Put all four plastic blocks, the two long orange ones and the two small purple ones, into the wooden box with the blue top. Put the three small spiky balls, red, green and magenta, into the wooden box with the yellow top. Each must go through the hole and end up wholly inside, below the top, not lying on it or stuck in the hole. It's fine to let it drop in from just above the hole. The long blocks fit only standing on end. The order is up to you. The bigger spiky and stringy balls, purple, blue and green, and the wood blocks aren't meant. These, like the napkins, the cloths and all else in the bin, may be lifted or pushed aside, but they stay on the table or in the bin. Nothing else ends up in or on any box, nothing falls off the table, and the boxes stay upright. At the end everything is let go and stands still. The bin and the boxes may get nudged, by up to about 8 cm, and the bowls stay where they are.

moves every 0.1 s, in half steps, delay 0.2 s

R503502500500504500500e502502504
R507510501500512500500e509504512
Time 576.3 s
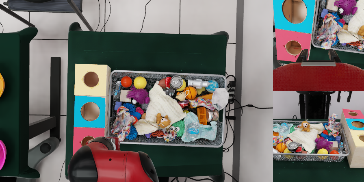C592 R478696204504600501401504489047e469544151

R516522502500524500500e516510525
R522532502500534503500e524514537
R528540499500542503500e531518545
R533546493498548503500e537522550
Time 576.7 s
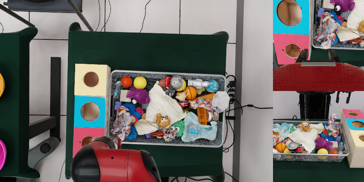C592 R480699204504600502400504503047e470545153

R533550493498550503500e542524553
R535550492499552504500e548524553
R531546489499550504500e547524550
R530542488498546503500e545522543
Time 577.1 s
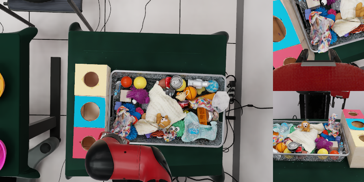C592 R485706204503600501406502534047e476549161

R523536490498538503500e540520536
R516528492499528502500e532516527
R511518493499516502500e519510518
R504508498e509506507
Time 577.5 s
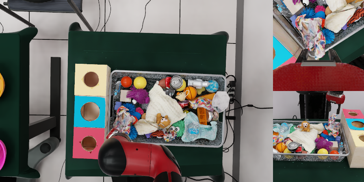C592 R491715203501600501424500565047e485553170

hold
hold
hold
hold
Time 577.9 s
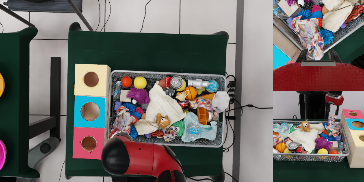C592 R492716202500600500427500569047e487554171

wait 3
R499526502e500520520
R499574502e504558556
R498590496e507572566
R499556492e504546541
R498518496
R499502504
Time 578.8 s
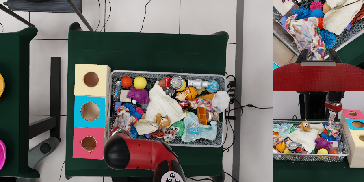C592 R492727202500600501427499569047e488562179

R501500506
R501500506
R501498506
hold
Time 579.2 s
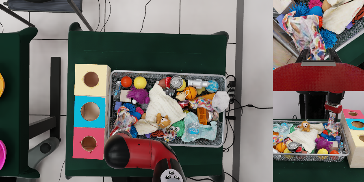C592 R492729201500600500427500569047e488564181

hold
hold
R500500500500500500460
R500500500500500500460
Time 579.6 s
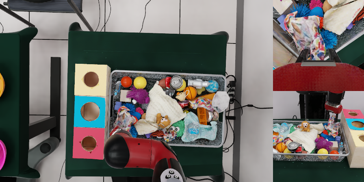C592 R492729202500600500427500569047e488564181

R500500500500500500465
R500500500500500500465
R500500500500500500465
R506472502
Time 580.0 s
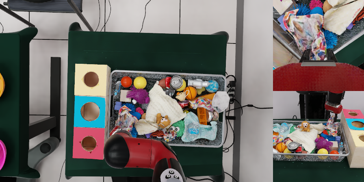C592 R492729202500600500427500569035e488564181

R512444504
R517428511
R517428511
R512456507
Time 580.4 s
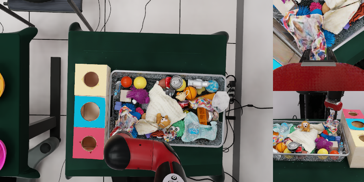C592 R493723202500600499427500568035e488560177

R506482502
R502498497
R501500496
R501500496
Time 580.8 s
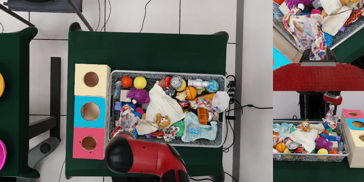C592 R494715204500600500427500568035e488554172

R501500496
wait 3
R502500507500502500490e499502502
R505504527500508500490e500510510
R508508557500516500490e501522521
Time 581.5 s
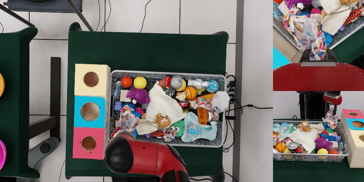C592 R495715203500600500427500569035e489554172

R509512586501522498490e504534534
R512514608501528498490e505544542
R511516625503530500490e506552548
R511518638503534500490e505562552
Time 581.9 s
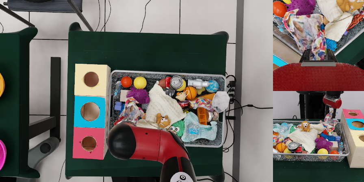C592 R497716215500600499438501578035e489558176

R510518643502538501490e505570555
R506516645503540500490e507574553
R507514637503540500490e506578551
R503512632502538501490e506580548
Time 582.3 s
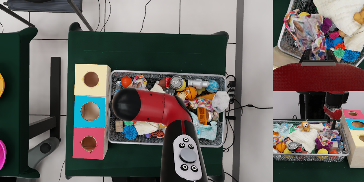C592 R499718237500600499459501591035e490568184

R503510622502538501490e504580544
R502508608503536500490e503578538
R500506594503532500490e503572532
R497504579502526501490e502564527
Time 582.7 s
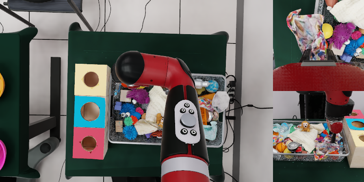C592 R502719265501600499492501600035e492584194

R495504562502522501490e501556521
R495504545502516501490e500542516
R495504526502510501490e500528510
R496506512e499514504
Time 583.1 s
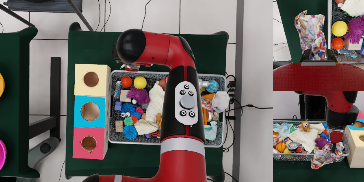C592 R502719278500600500512500599035e492594198

R495504503
R496502502
R496502502
R496502502
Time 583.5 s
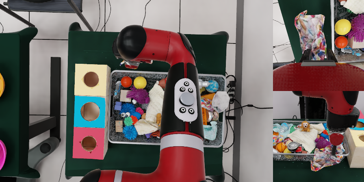C592 R502719281500600500515500599035e492597199

R496502502
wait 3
R499530502e502524507
R500594503e505572519
R500652497e507614526
R498642486e508606522
R498578486e505558509
R501520498
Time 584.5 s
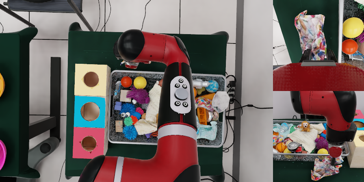C592 R502737282500600501515499599035e492609202

R502498507
R502498504
hold
hold
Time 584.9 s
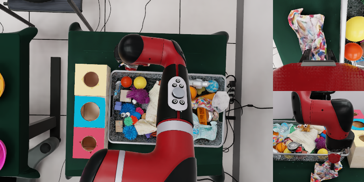C592 R501743281500600500515500599035e493615203

hold
R500500500500500500514
R500500500500500500512
R500500500500500500510
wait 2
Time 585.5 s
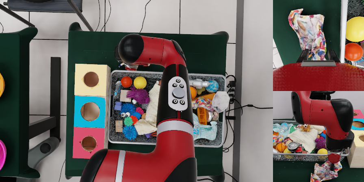C592 R501743281500600500515500599044e493615203

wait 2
R500456500
R500412500
R522390492500486500500
R543394480501472498500
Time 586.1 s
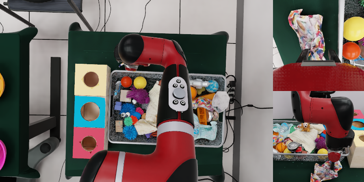C592 R501739280500600500515500599045e493611203

R536438480500484500500
R515474494
hold
R497502498
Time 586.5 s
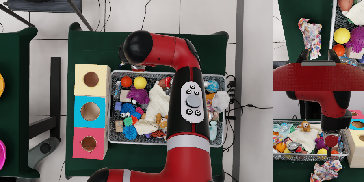C592 R507723278500600500503500600045e496597200

hold
R522504492e512496501
R588512472e553484501
R671522441498500499500e608468498
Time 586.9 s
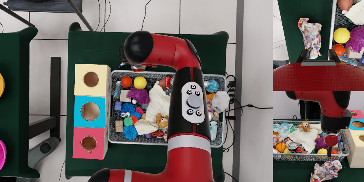C592 R507723278500600500503500600045e496596200

R739528402498500496500e655456490
R762528367e681448477
R747524340497504500500e683446461
R711518335498504503500e667450453
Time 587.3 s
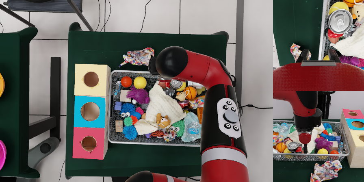C592 R538728265501600501497499600045e516591198

R660512354499504502500e635460451
R600504398e587474464
R546498455e539488482
R513498490
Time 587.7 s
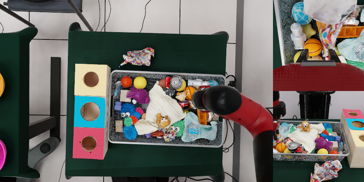C592 R574732237500600500496500600045e544582191

hold
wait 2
R502526501e509522507
R502580501e522564524
R498600499e525580527
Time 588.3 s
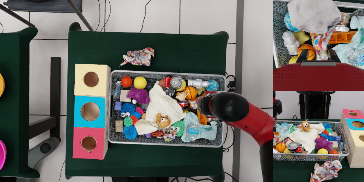C592 R577733234500600500498500600045e548582190

R493566492e515552517
R498524496
R498526496e505520507
R497520495
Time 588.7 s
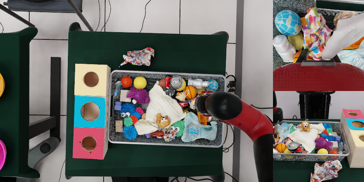C592 R578743234501600501498499600046e551589193

R495516493
R495514493
R496514492
R496514492
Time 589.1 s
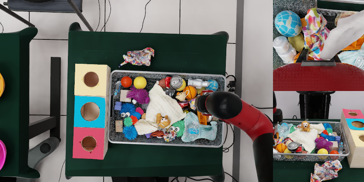C592 R578744234500600501498499600046e551590193

R495514493
R495514493499498502460
R496514492499498502460
R495514493499498502460
R495510493500496500460
R493508489498494499473e503512505
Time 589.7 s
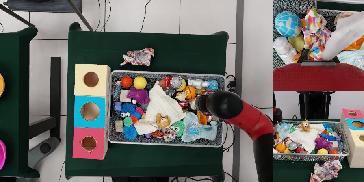C592 R578744234500600501499499600041e551590193

R493508487497498500492
R492508484e503514505
R492508484e503514505
R492508484e503514505
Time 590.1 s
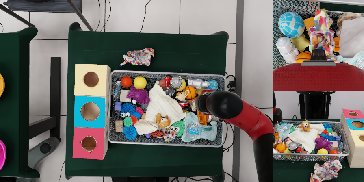C592 R578743236501600502498498600000e551590193

R494474485e495476491
R494438485e488448480
R494418508
R492414529
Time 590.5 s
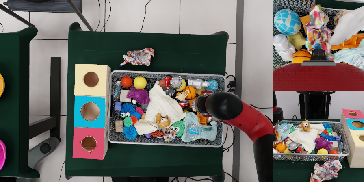C592 R577741233500600500498500600000e550588192

R477428548
R470440561
R480466545
R494486521
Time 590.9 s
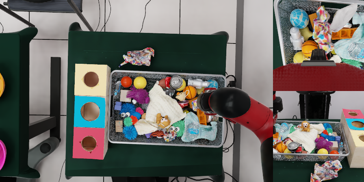C592 R574726238499600499498501600000e545579189

hold
hold
hold
hold
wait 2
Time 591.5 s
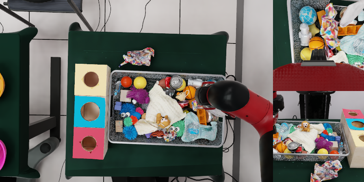C592 R572723242500600500497500600000e541578190

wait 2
R509502492500500500540
R518504486500500500540
R522506482500500500535
R522506482500500500516
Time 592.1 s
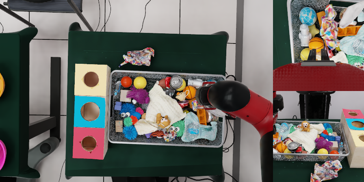C592 R573723242500600500497500600020e542578190

R518506484500500500505
R517504485
R511502489
R513502490
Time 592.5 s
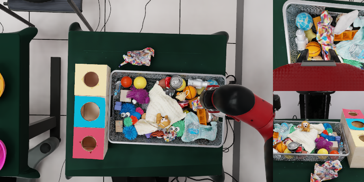C592 R577725239500600500497500600045e545578189

R512502491
R510502490
R509502492
R509502492
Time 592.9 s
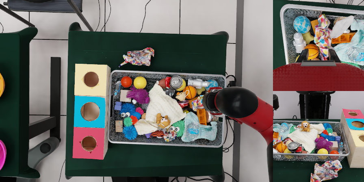C592 R579725237500600500498500600045e547578188

R508502493
R506502492
R505502494
R505502494
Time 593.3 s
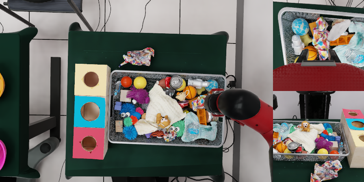C592 R581725236500600500498500600045e548578188

R505502497
R505502497
R502502497
R502502497
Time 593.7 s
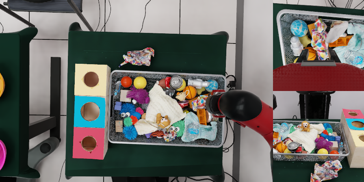C592 R582726235500600500498500600045e549578187

R501502496
R502502497
R502502497
R502502497
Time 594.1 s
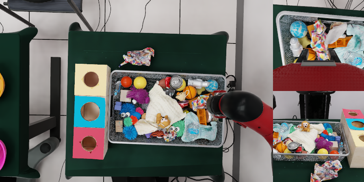C592 R583726234500600500498500600045e550578187

R502502497
R501502496
R501502496
hold
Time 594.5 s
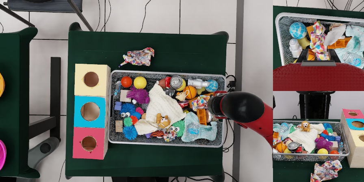C592 R584726234500600500498500600045e550578187

hold
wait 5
R500500500500498500500e503500500
R498502499500492500500e500500500
R496504499500486500500e500500500
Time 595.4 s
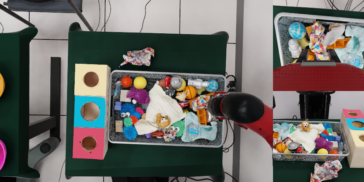C592 R584726233500600500497500600045e551578187

R492504497500480500500e497500500
R488506496502472501500e496500502
R487506495500468503500e494500501
R487508490499464502500e493500502
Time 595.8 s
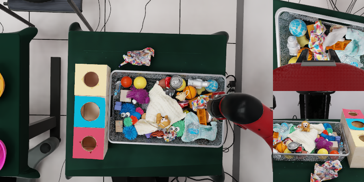C592 R583727233500600501484499599045e551578187

R487508490500460500500e493500502
R484510488500456500500e493498502
R481510488498454499500e493498502
R483510489498452499500e492498501
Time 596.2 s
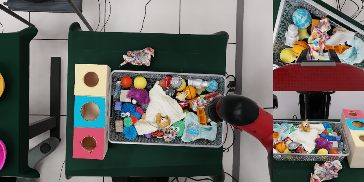C592 R581728232499600501455498590045e550578187

R482508491500450500500e492498501
R479508491500450500500e492498501
R480508490500450500500e492498501
R482508491500450500500e492498501
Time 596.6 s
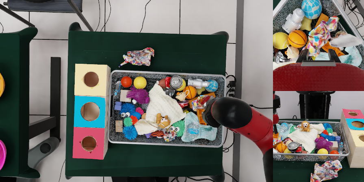C592 R578730230499600500426499567045e549577187

R481508488500454500500e492498501
R483508489500456500500e492498501
R484508488498458499500e492498501
R489506489498464499500e493498502
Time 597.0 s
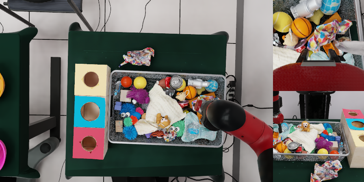C592 R574732228499600501406499535045e548577187

R489506491500466500500e494498501
R491504493501472498500e494498501
R493504489498478499500e494498501
R493502492498484499500e494498501
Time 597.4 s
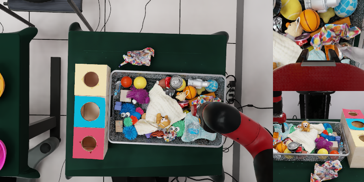C592 R572733227499600500400499510045e547577187

R498502496498492499500e497500500
Re497500500
hold
hold
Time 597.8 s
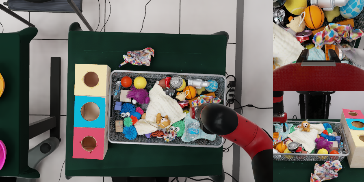C592 R571733226500600500400500498045e546577188

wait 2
R500508500500500500491
R500516500500500500491
R501522498500500500494
R501522498
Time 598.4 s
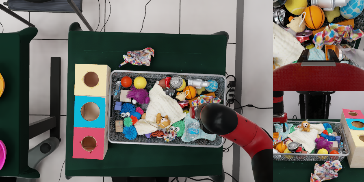C592 R571734226500600500400500498040e546577188

R501520498
R501518498
R501516498
R501514498
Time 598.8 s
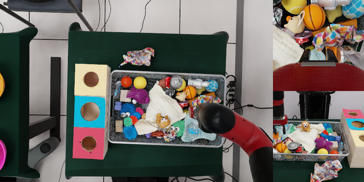C592 R571738226500600500400500497036e547580189

R501512498
R501512498
R501512498
R501510498
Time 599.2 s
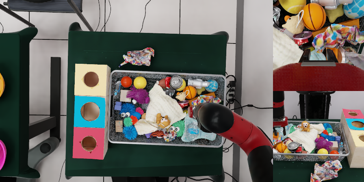C592 R571740226500600500400500497036e548582190

R503510500
R503508500
R501508498
R501508498
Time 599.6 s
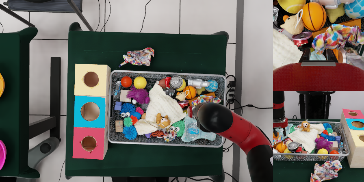C592 R571741226500600500400500497036e548583190

R501508498
R503508500
R503506500
R501506498
